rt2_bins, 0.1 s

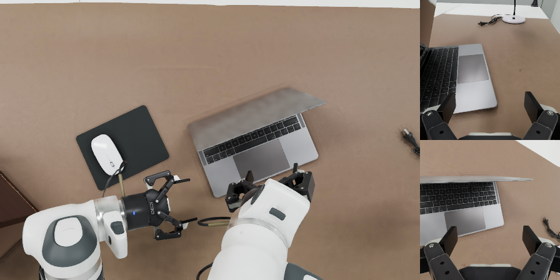R 459 -112 257, 50 -31 -81, 14 -90 42, 87. L 396 49 109, 17 -91 -37, -98 -18 0, 88. Camera 454 20 879, 11 -2 -99, -1 -100 1

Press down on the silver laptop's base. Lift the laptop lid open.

0 128 128 128 128 128 128 0 128 128 128 128 128 128 0
